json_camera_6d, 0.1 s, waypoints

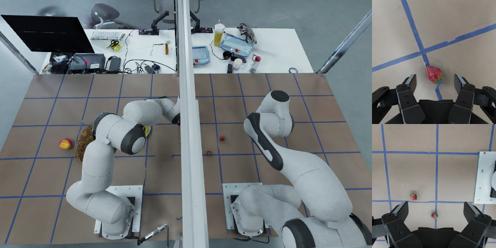R 355 49 1028, -1 48 88, 4 88 -48, 85. L -12 10 1333, -3 47 88, 95 28 -12, 60. Camera 1244, 2 -47 -88
{"right": {"position": [0.355, 0.049, 1.028], "rotation": [0.999, -0.025, 0.030, 0.036, 0.876, -0.480], "gripper": 0.085}, "left": {"position": [-0.012, 0.010, 1.333], "rotation": [0.302, -0.835, 0.459, 0.953, 0.278, -0.121], "gripper": 0.060}}

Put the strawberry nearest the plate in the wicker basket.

{"right": {"position": [0.355, 0.049, 1.028], "rotation": [0.999, -0.025, 0.030, 0.036, 0.876, -0.481], "gripper": 0.085}, "left": {"position": [-0.014, 0.022, 1.351], "rotation": [0.301, -0.838, 0.455, 0.953, 0.275, -0.124], "gripper": 0.060}}
